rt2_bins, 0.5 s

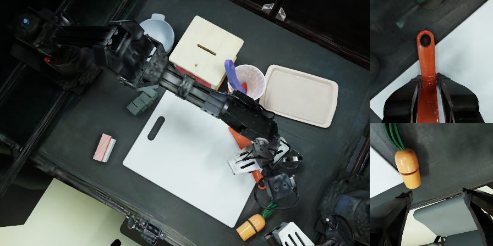R -186 -281 98, -22 12 -97, -48 -88 0, 68. L -23 -164 20, -25 -31 -92, -78 62 1, 21. Camera -106 11 705, 14 8 -99, 49 -87 0

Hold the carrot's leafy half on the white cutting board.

0 128 128 128 128 128 128 2 136 140 173 129 128 141 255
